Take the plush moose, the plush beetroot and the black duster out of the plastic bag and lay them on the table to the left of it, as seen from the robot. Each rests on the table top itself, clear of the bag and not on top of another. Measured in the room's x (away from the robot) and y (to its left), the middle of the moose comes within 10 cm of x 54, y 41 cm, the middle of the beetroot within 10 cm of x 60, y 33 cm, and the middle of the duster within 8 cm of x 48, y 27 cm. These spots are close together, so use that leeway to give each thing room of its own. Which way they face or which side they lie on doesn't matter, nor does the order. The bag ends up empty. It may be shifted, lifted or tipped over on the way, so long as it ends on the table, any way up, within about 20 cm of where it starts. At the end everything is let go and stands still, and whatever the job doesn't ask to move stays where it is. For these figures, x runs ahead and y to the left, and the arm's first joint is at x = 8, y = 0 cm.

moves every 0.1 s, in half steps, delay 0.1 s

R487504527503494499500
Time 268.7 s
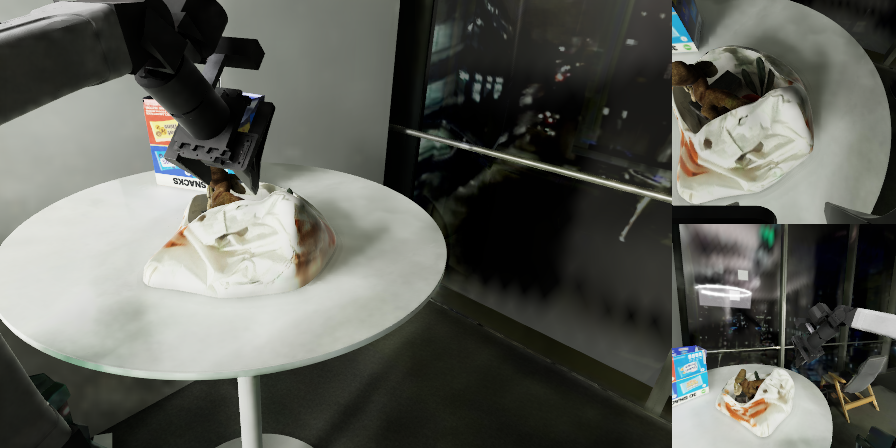C525 R470555399526568568593500464074

R475510554505490498500
R464520574506484501500
R461536579502484501500
R463544580497484501500
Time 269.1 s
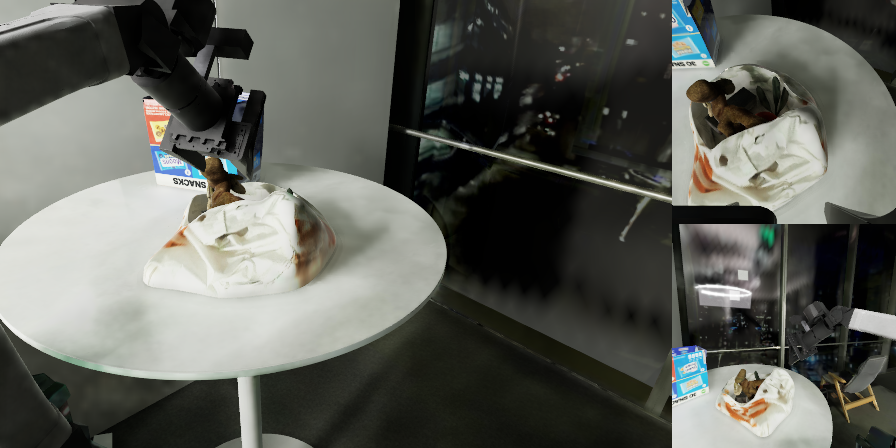C525 R466552410522561576596501471074

R459548578497484503500
R461548579497484501500
R460542581499484502500
R459540580500484500500
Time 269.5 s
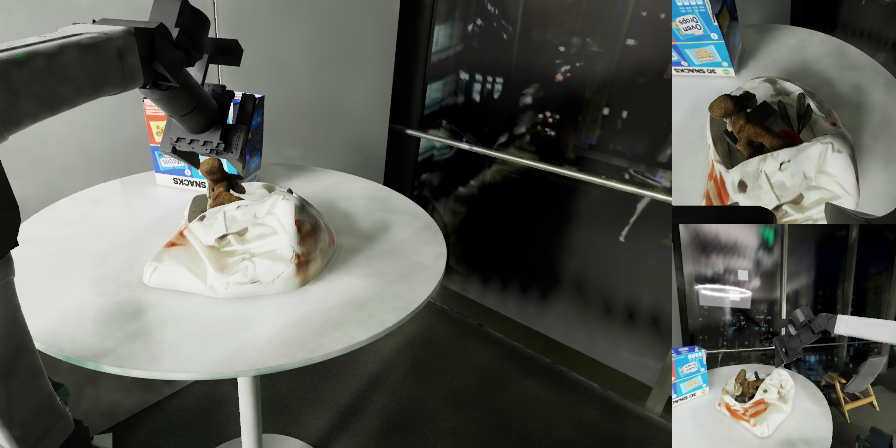C525 R461556421517559579598501479074

R458538582500484500500
R458536582503482499500
R460536576501482498500
R469534554498486499500
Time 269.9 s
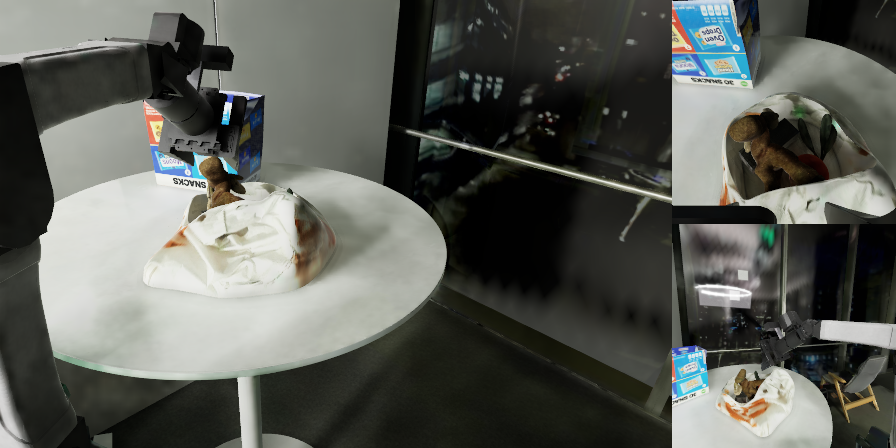C525 R455559434511555583599501486074

R472532547498486499500
R473528545498488499500
R473526545498486499500
R473530538496488498500
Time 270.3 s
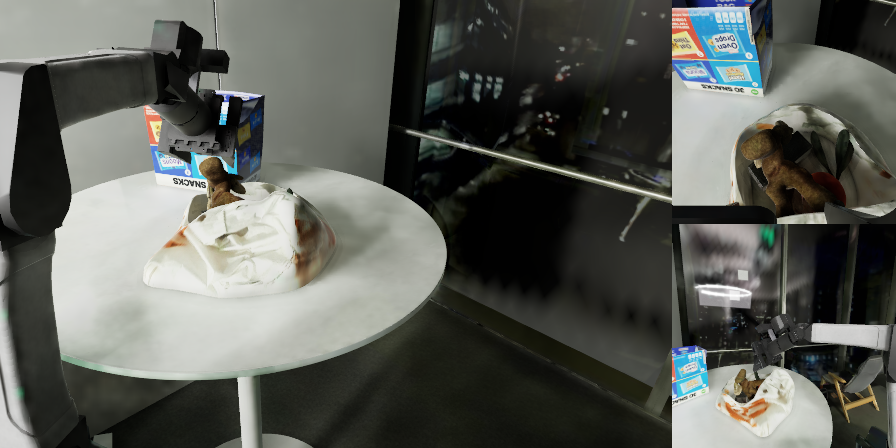C525 R452560441507552585600501490074

R478532534496488498500
R480530528496490498500
R481528527495490497500
R481528527495490497500
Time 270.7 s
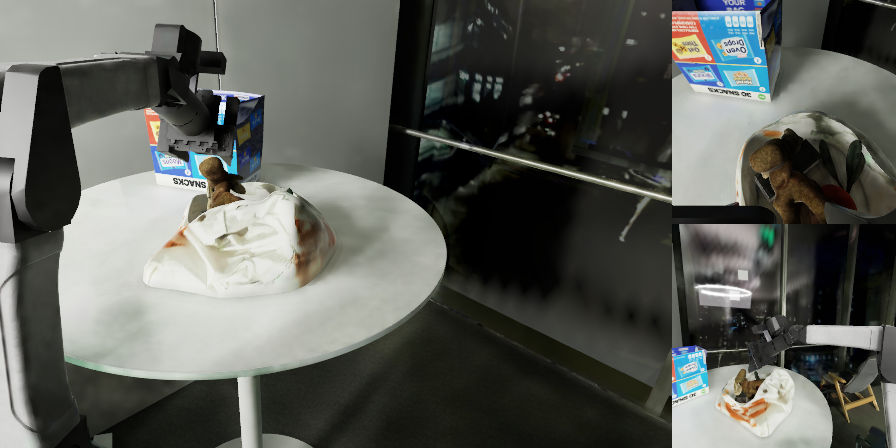C525 R450561445505551586600501493074

R481530527495490497500
R482532525495490497500
R484532519495492497500
R487530514495492497500
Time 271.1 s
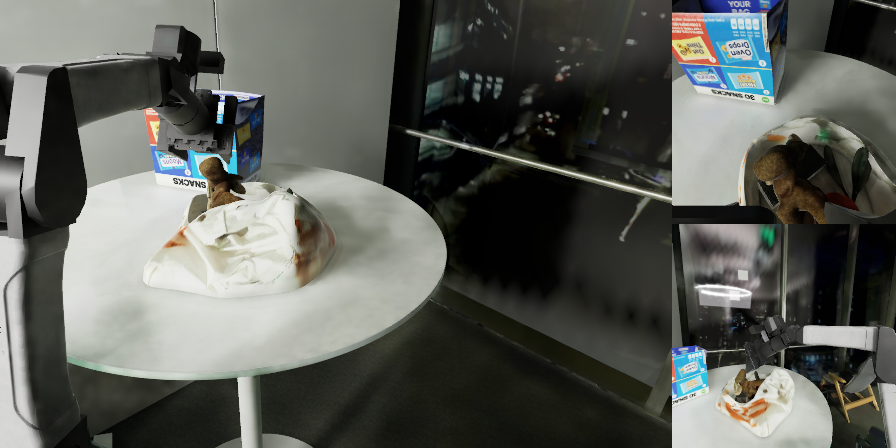C525 R449561448503551586600501495074

R489528510495494497500
R489528510494494499500
R489528510494494499500
R489528510494494499500
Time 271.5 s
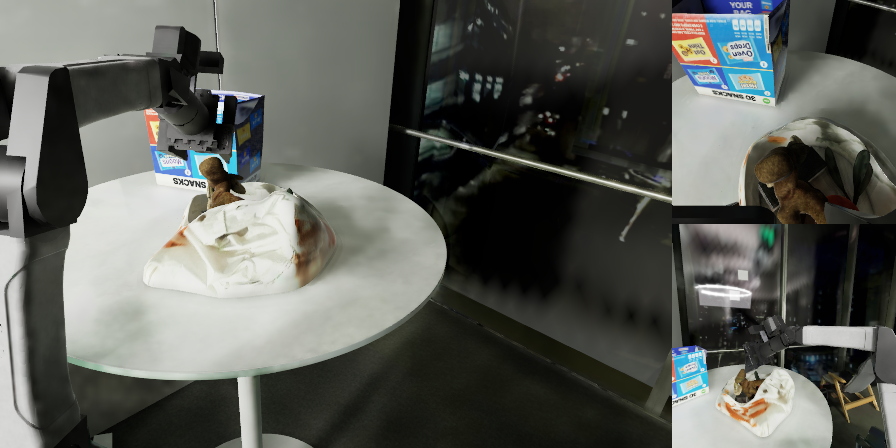C525 R448562449503551586600501496074

R490526507494496499500
R494518504
R497506501
hold
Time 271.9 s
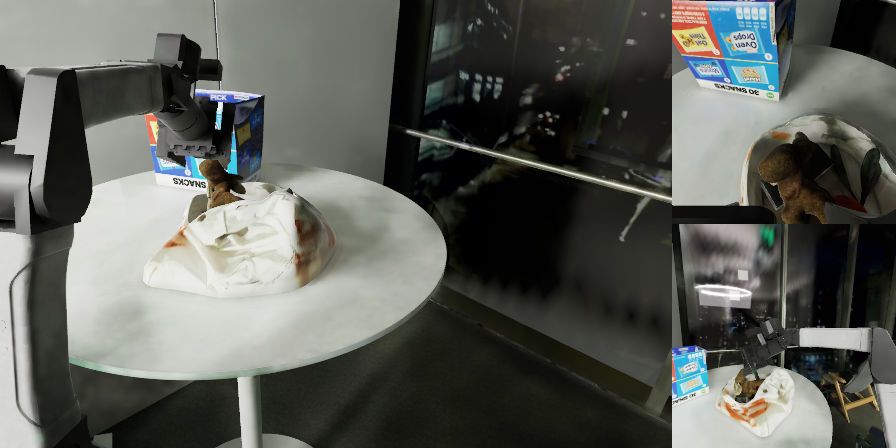C525 R447565449501553585600500498074

hold
R501514527507500499500
R501524547514498498500
R500538553513498500500
R500554524
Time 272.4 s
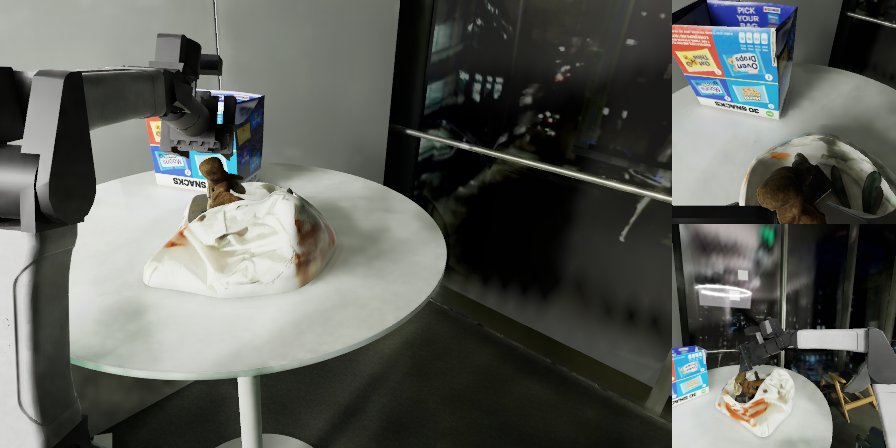C525 R447562456501543590600499499074

R499564517496500500500
R499556517497500501500
R501550518498500499500
R500552513496500500500
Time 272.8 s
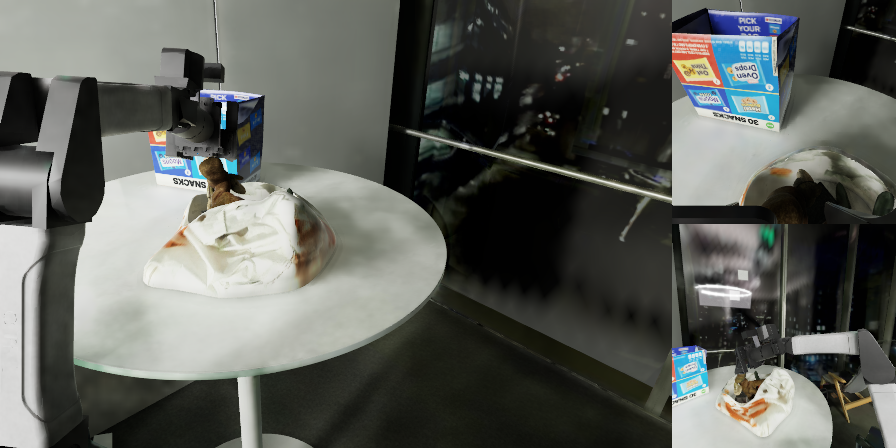C525 R447565462501538592600499499074

R500552509496500500500
R499552506
R499550506496500500500
R499548506
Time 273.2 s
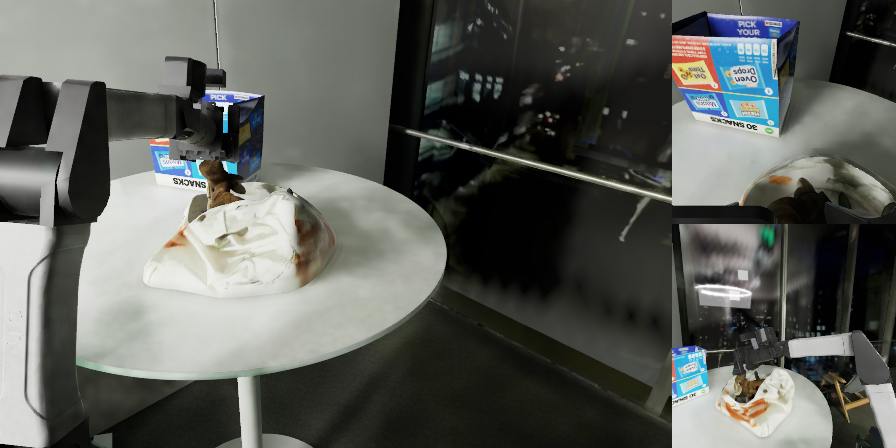C525 R447567466501535594600499500074

R499548506496502500500
R499548502493502501500
R500546496491502500500
R502542492491502500500
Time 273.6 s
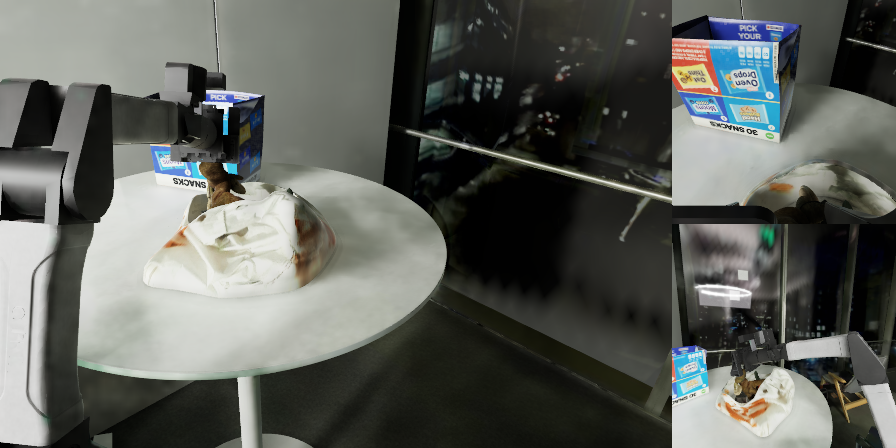C525 R447568467501533594600498500074

R502540490491502500500
R502540490491502500500
R502538490491502500500
R503530493493502501500
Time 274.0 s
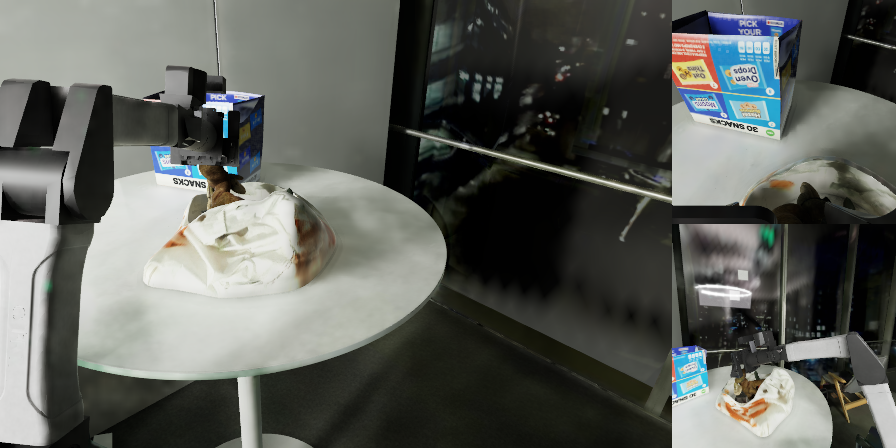C525 R447571467501536593600499500074

R502516496
R501508498
R501506498
hold
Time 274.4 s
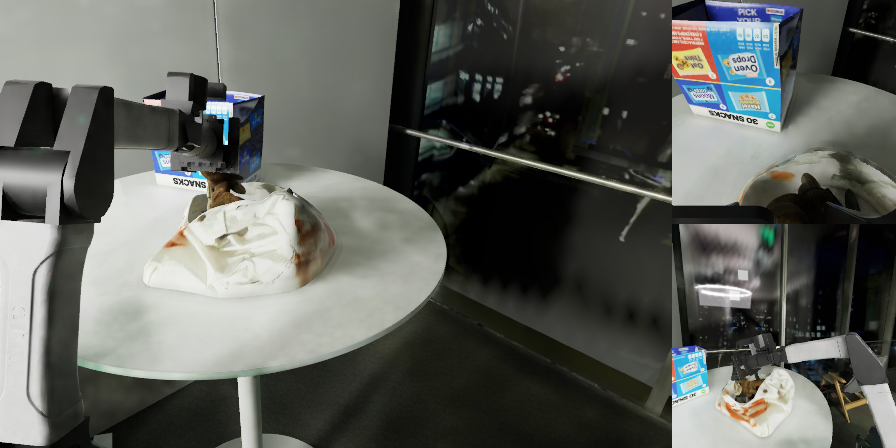C525 R447573466500537593600499500074

hold
hold
hold
R502498501500500500460
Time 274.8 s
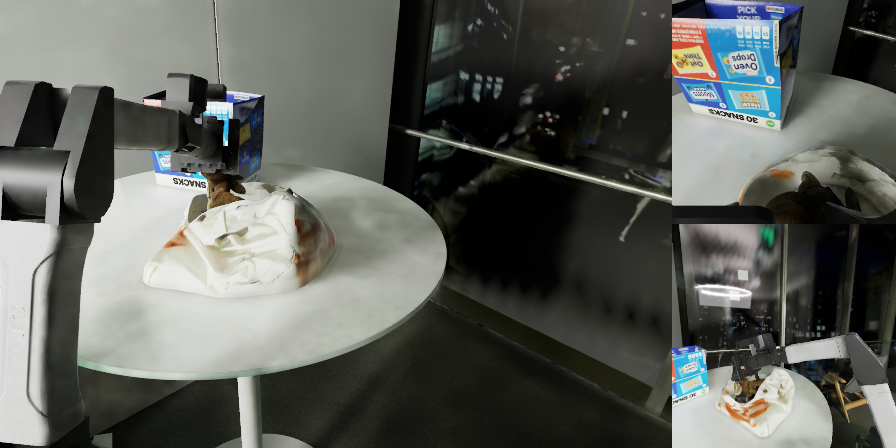C525 R447573466500537593600499500074

R502498501500500500460
R502498501500500500472
R502498501500500500489
R502498501500500500491
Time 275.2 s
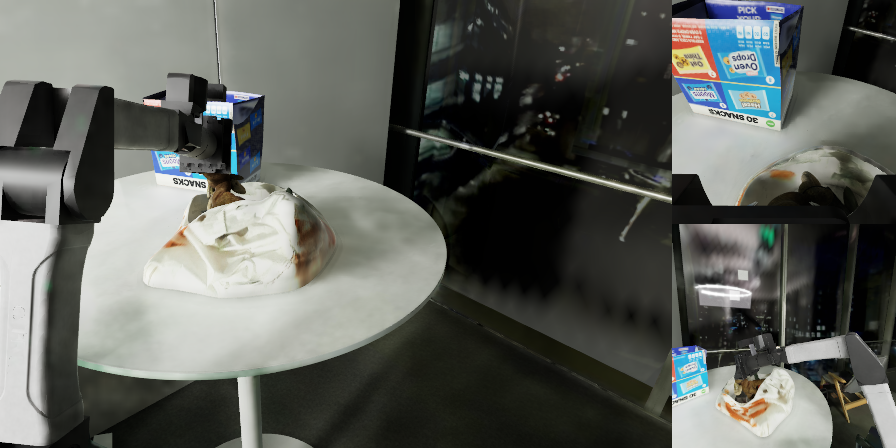C525 R447573466500537593600499500040

R502498501500500500491
R502498501500500500491
R509476504507494499490
R519452507517488497490
R516434514527488490490
R511420518534490485490
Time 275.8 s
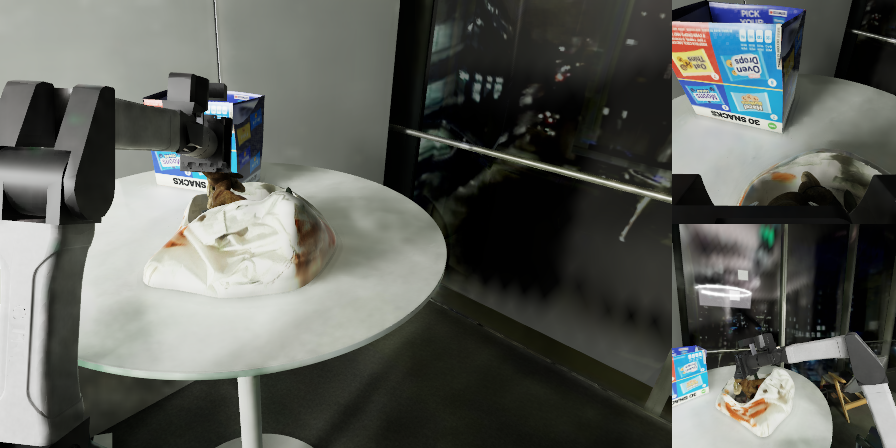C525 R447571467498534594600499502040

R500424515532494479490
R491430514531496477490
R479428512531496475490
R466420511530496472490
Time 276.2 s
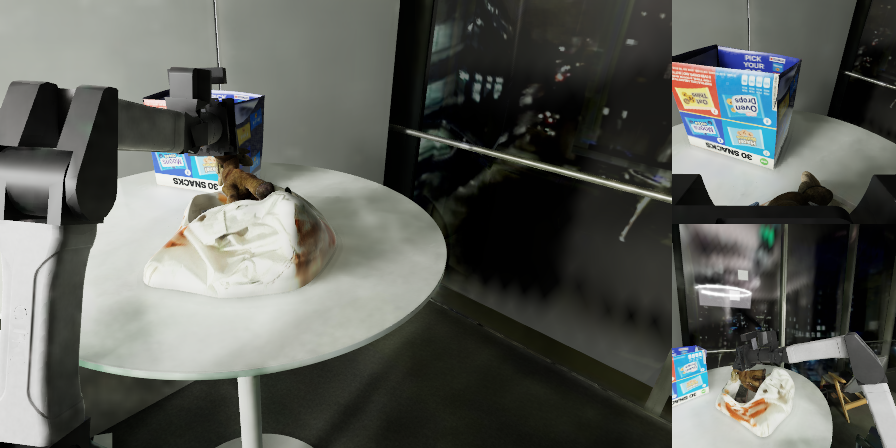C525 R448560472498514599599489504039

R443408504523490478490
R425394501517484482490
R445398499515488487490
R471400500519492491490
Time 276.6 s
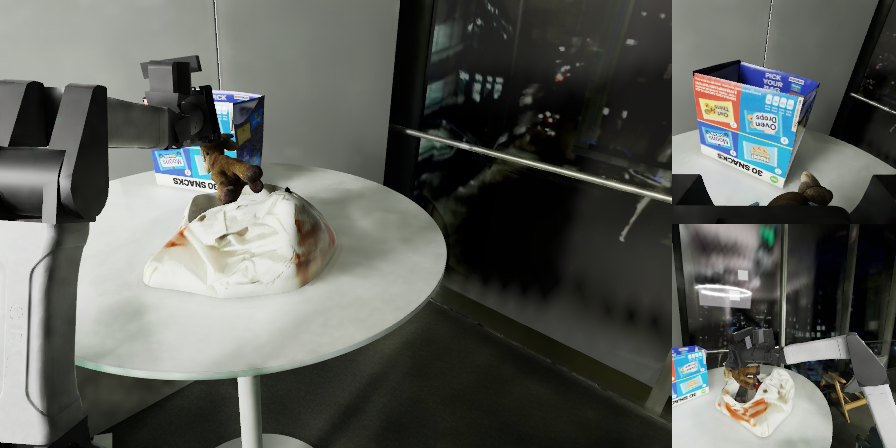C525 R438553474492510599598481510039

R495430497516498494490
R503452495511500494490
R503454495511500496490
R503454495511500496490
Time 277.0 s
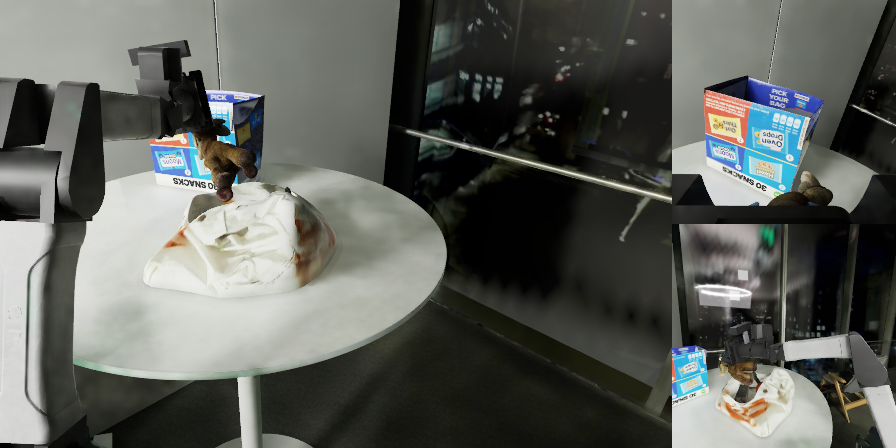C525 R437550474491508599597480510039

R503454495511500496490
R503456495510500498490
R501462494508500497490
R501470494507500499490
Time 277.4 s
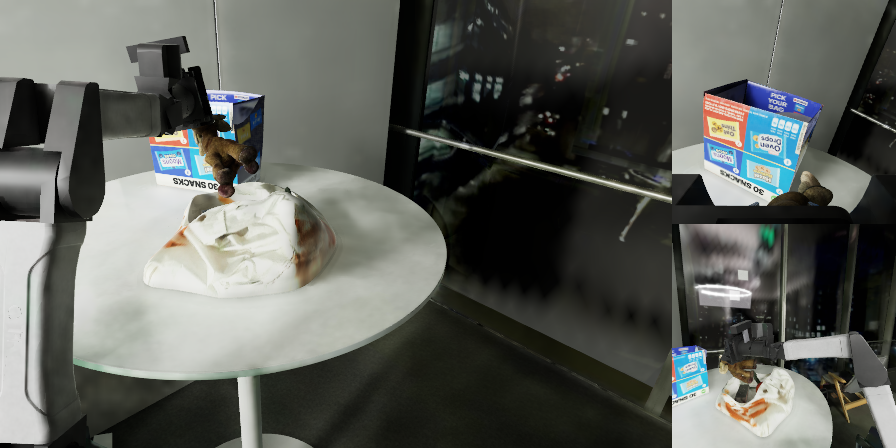C525 R437548475491506599597478510039

R501476494
R501478494
R501482494
R500486496
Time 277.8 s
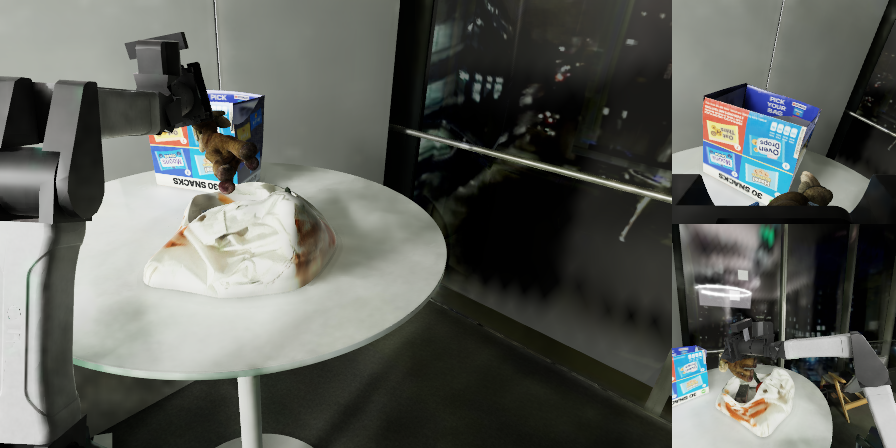C525 R437546474491505599597477510039

R501494498
hold
R501508503
R501508503
